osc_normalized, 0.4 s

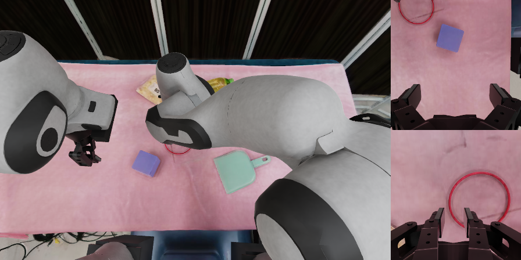R 488 70 84, -1 0 -100, -100 -2 1, 25. L 324 240 302, -4 -1 -100, -100 0 4, 85. Camera 159 -7 846, 36 2 -93, 6 -100 0

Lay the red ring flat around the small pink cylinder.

[0.003, 0.014, -0.074, 0.000, 0.000, 0.000, 0.42, 0.000, 0.000, 0.000, 0.000, 0.000, 0.000, -1.00]
